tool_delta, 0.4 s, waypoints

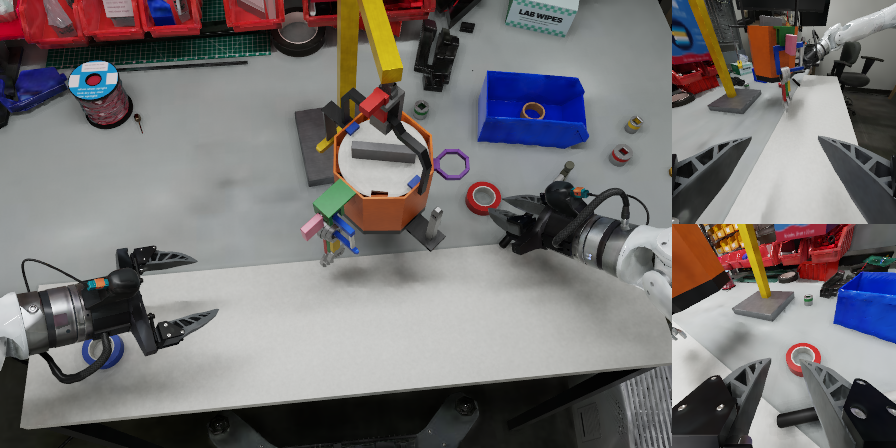R 264 830 439, -61 53 59, 76 20 61, 31. L -187 776 280, 82 41 39, 41 5 -91, 76. Camera 899, 0 90 44, 100 0 0

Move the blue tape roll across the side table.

R505546478489494507501 L471496464496484501501
